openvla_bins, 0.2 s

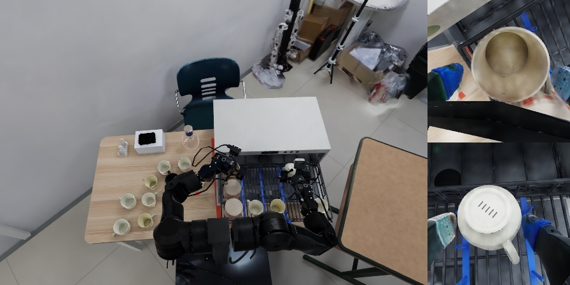R 373 131 1193, 5 -34 94, 100 4 -4, 64. L 80 119 1166, 20 20 96, 87 42 -27, 90. Camera 1263, -2 -49 -87

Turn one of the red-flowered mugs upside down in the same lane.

129 134 139 128 128 128 64 128 135 140 128 127 127 255
